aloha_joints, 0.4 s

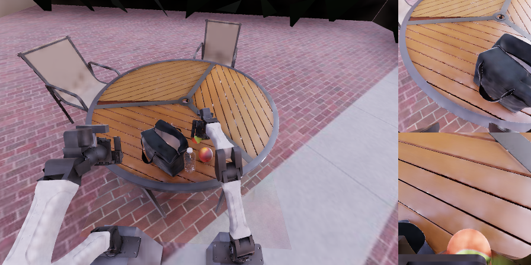R joints 15 148 133 -42 -10 17, 561 -54 95, 48 31 -82, 10 -95 -29, 62. L joints 6 60 67 -48 0 0, 276 279 307, 76 7 -65, 10 -100 0, 74. Camera -56 -70 883, 65 0 -76, 5 -100 3
[0.108, 1.040, 1.169, -0.839, 0.006, 0.008, 1.00, 0.266, 2.577, 2.318, -0.726, -0.167, 0.291, 0.83]

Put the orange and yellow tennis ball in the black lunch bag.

[0.108, 1.040, 1.169, -0.839, 0.006, 0.008, 1.00, 0.318, 2.419, 2.385, -0.793, -0.129, 0.500, 0.27]
